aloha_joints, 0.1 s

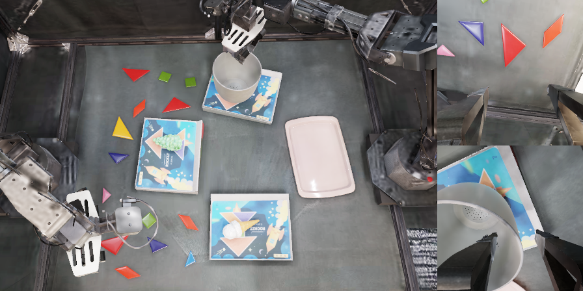R joints -35 29 -20 0 79 3, 291 -65 122, 0 1 -100, 78 -62 -1, 37. L joints -40 -12 36 0 67 -53, -171 276 134, 0 2 -100, -98 -21 -1, 62. Camera -279 25 918, 37 -1 -93, -3 -100 0
[-0.699, -0.217, 0.626, 0.002, 1.174, -0.930, 1.00, -0.618, 0.514, -0.354, 0.000, 1.380, 0.044, 0.60]

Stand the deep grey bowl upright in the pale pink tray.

[-0.699, -0.217, 0.626, 0.003, 1.173, -0.930, 1.00, -0.620, 0.529, -0.344, -0.003, 1.379, 0.042, 0.00]
